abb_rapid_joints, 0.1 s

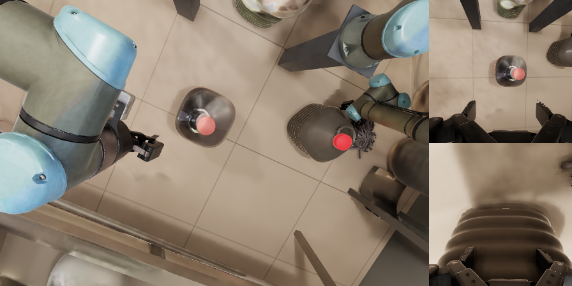R joints -21 17 85 -187 -124 99, -159 -673 135, -50 26 -83, -46 -89 -1, 88. L joints 267 -95 101 -96 -84 -3, -461 170 988, 0 -12 -99, 0 -99 12, 87. Camera -314 85 1531, -18 -14 -97, 43 -90 5
T_ROB_R: MoveAbsJ [-21.2,16.6,85.3,-187.3,-124.1,98.5], vmax, fine, tool0;
T_ROB_R: g_MoveTo 87.6;
T_ROB_L: MoveAbsJ [266.5,-95.1,100.5,-95.7,-83.8,-2.7], vmax, fine, tool0;
T_ROB_L: g_MoveTo 87.0;

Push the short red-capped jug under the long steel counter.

T_ROB_R: MoveAbsJ [-22.0,16.3,85.7,-188.0,-124.7,97.8], vmax, fine, tool0;
